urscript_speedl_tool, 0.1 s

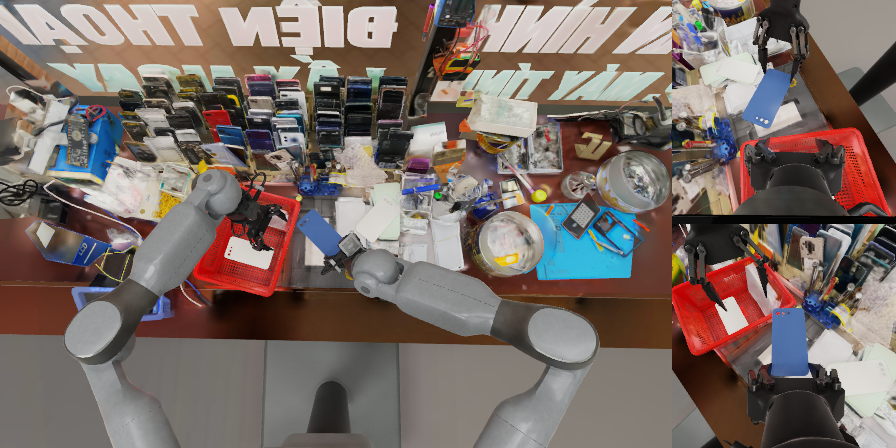R -4 1129 169, -30 91 30, 72 1 69, 70. L -160 1116 202, 38 91 -17, -40 0 -92, 88. Camera 1275, 0 98 20, 100 0 0

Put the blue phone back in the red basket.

speedl(in_tool([0.033, -0.042, 0.004, 0.32, -0.01, -0.89]), a=5) # right
rq_move(101) # right
speedl(in_tool([0.069, -0.055, 0.037, -0.05, -0.02, 0.08]), a=5) # left
rq_move(1) # left
